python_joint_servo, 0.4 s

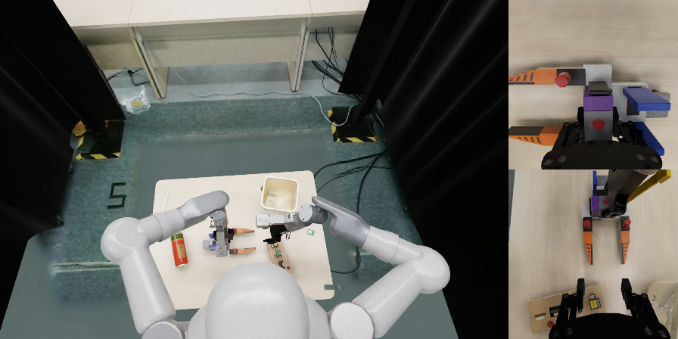R joints 79 58 -90 -116 47 38 42, 336 -55 200, 0 60 -80, 100 0 0, 45. L joints -96 23 128 -84 -5 -36 -60, 354 123 67, -26 0 -97, -3 100 1, 30. Camera 48 -8 1299, 46 -1 -89, -6 -100 -2
right.servo_j([1.373, 1.008, -1.567, -2.021, 0.824, 0.661, 0.739])
right.gripper.move(0.045)
left.servo_j([-1.672, 0.403, 2.240, -1.472, -0.092, -0.623, -1.041])
left.gripper.move(0.030)

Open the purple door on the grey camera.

right.servo_j([1.369, 1.004, -1.567, -2.018, 0.825, 0.661, 0.737])
right.gripper.move(0.046)
left.servo_j([-1.775, 0.437, 2.223, -1.540, -0.191, -0.631, -1.122])
left.gripper.move(0.000)
